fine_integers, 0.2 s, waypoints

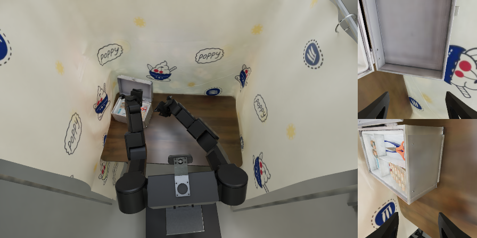R 561 122 173, 17 70 -70, -23 -66 -71, 44. L 644 221 272, 79 -28 -55, 52 -18 84, 66. Camera -112 20 1296, 48 -3 -88, -7 -100 0
56079,12246,17290,-23184,3587,-796,4388,64447,22073,27180,18244,12993,6983,6563

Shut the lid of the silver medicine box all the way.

56090,12240,17280,-23184,3589,-797,4472,67725,20999,26911,19001,13636,6505,7154
